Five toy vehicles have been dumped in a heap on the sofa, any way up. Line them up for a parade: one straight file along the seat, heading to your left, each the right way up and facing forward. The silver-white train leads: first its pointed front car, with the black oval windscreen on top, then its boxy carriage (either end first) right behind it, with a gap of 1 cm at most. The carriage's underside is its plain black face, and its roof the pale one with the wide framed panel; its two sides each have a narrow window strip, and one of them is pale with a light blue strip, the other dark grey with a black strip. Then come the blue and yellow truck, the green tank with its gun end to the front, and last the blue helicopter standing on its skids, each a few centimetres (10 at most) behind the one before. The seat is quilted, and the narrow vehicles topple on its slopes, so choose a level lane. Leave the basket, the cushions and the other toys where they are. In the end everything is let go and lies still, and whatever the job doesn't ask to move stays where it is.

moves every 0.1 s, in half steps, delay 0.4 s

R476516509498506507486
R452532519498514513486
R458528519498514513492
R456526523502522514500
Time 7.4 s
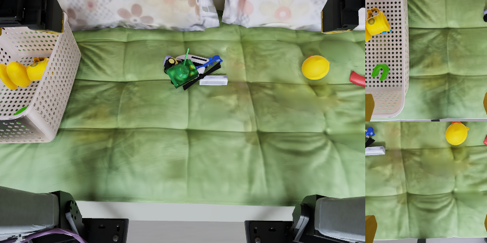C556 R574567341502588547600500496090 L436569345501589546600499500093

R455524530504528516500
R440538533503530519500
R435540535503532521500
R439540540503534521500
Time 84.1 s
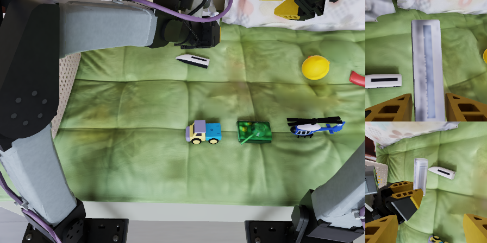C556 R545577382436560547574565518054 L519601387553555564585464461025

R466478531515490513500 L506408513525504480500
R468482527514492509500 L507412510525504483500
R469486523512494508500 L508416509523504484500
R471488521512494508500 L505420509523502484500
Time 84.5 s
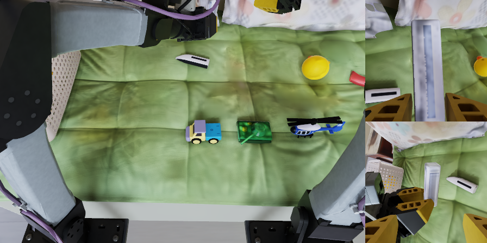C556 R537576388428552546566570525054 L518597389558548566581461458025

R475490520511494506500 L505420509522502485500
R476494522510494508500 L505420509522502485500
R475498520508494506500 L504426510520502487500
R478494517510494505500 L504442510516500488500
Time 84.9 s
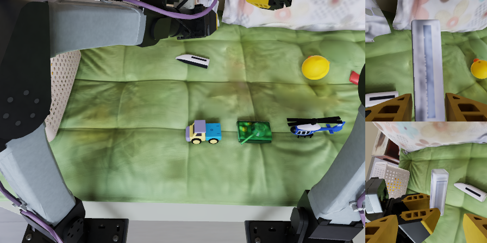C556 R533575390425548546564572528054 L518596390559547566581460456025

R482490513510494505500 L504466507510500493500
R488488511511496503500 L505486506
R491488511511496503500 L503494503
R490490509510496502500 L503496503
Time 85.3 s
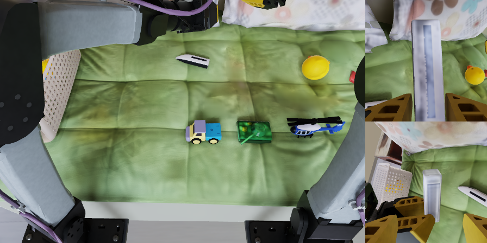C556 R531576392424547545562573529054 L519588390562538569578459453025

R491492508508496503500 L503498503
R493494507507496502500
R494496505
R497500503 L501506499
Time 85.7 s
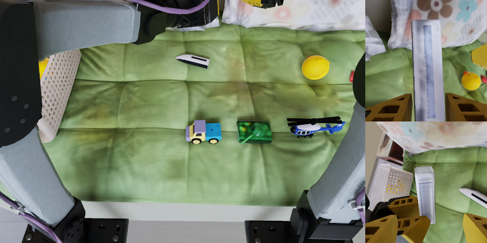C556 R530575393424545546562573530054 L519586391562536570578459452025

L500506500
L500506500
L500506500
L500506500
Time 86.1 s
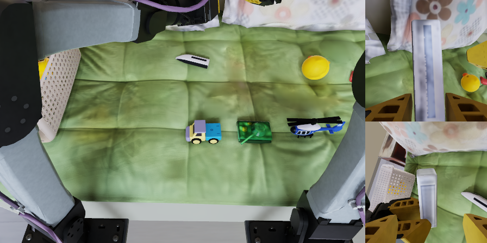C556 R529575393422543546560573533054 L519585391562535570577459452025

L500508500
L500508500
L500508500
L500506500
L499506501
L499506501
L500506500
L500508500
L500506500
L499506501
L500506500
L500506500
L500508500
R484506512 L500506500
R469512523501498501500 L500506500
R466514525 L500506500
R470518527 L499506501
R479514527 L499504501
R485510528504506499500 L499504501
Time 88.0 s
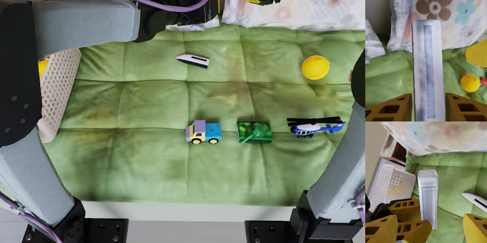C556 R526575394421543544559572535054 L519585391562535570577459452025

R487508528504508499500 L500504500
R492506524504508499500
R496510522501508499500
R495512521501508499500
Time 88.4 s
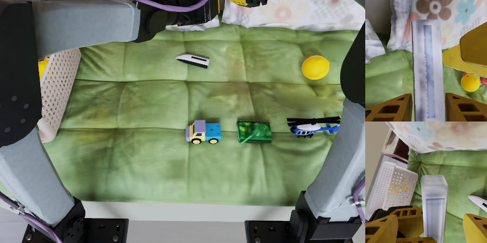C556 R522577396420542543558573536054 L519585391562535570577459452025

R493516522500508497500
R490516522500506497500
R493514520500506497500
R501510518501506499500
